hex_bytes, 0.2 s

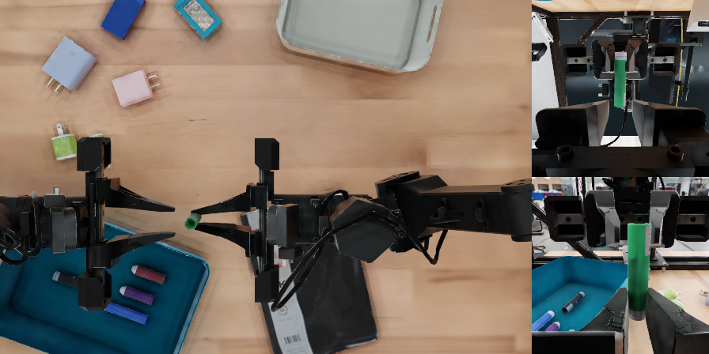R -67 724 -79, -100 3 0, 0 0 100, 12. L -106 687 -79, 100 3 0, 1 -1 100, 23. Camera 858, 1 100 -4, 100 -1 0

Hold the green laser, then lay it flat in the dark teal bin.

7FF7FD7FE80280C7FFFFF7F17FD8057F97F47FBB37
